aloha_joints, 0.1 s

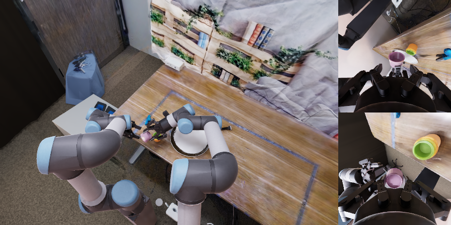R joints -146 -51 82 -93 -35 2, 332 376 132, -68 53 -51, -3 -71 -71, 50. L joints -139 -83 129 -106 -148 275, 308 419 154, 36 -82 -45, 70 56 -44, 85. Camera -93 -58 1262, 46 31 -83, 56 -83 0
[-2.422, -1.449, 2.258, -1.846, -2.592, 4.801, 1.00, -2.556, -0.891, 1.432, -1.617, -0.609, 0.030, 0.59]

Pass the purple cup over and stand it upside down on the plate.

[-2.422, -1.449, 2.258, -1.846, -2.592, 4.801, 1.00, -2.585, -0.933, 1.475, -1.779, -0.926, 0.372, 0.12]
